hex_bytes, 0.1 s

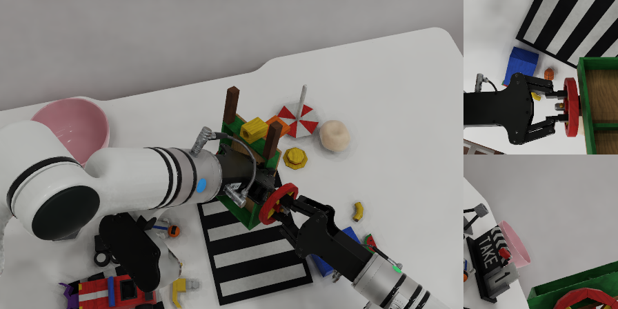R 77 651 251, -74 7 67, 29 -87 41, 23. L 43 561 267, 56 73 38, -66 12 74, 4. Camera 804, 0 89 46, 100 0 0

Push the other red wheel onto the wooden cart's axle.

7FC7FF826800800800B36800800800800800800FFF
